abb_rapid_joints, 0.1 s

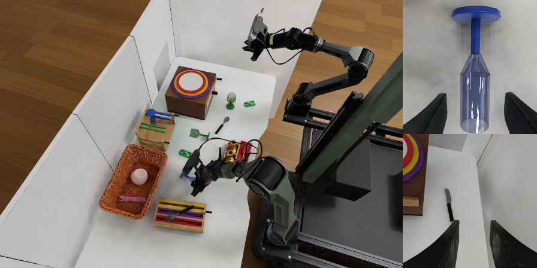R joints -15 55 -44 -7 29 -15, 295 -397 299, 76 -25 -60, -6 -95 32, 25. L joints -24 108 -48 16 15 -24, 339 174 37, 31 -8 -95, -22 -97 0, 51. Camera 206 568 1107, 15 -50 -85, -96 -29 0
T_ROB_R: MoveAbsJ [-15.5,55.5,-43.9,-6.9,29.5,-14.9], vmax, fine, tool0;
T_ROB_R: g_MoveTo 25.4;
T_ROB_L: MoveAbsJ [-24.4,107.8,-48.0,15.9,14.9,-23.7], vmax, fine, tool0;
T_ROB_L: g_MoveTo 51.1;

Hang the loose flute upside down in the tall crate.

T_ROB_R: MoveAbsJ [-15.8,54.8,-43.9,-6.5,29.4,-15.7], vmax, fine, tool0;
T_ROB_R: g_MoveTo 25.6;
T_ROB_L: MoveAbsJ [-24.4,109.2,-48.1,18.7,13.4,-26.7], vmax, fine, tool0;
T_ROB_L: g_MoveTo 51.5;
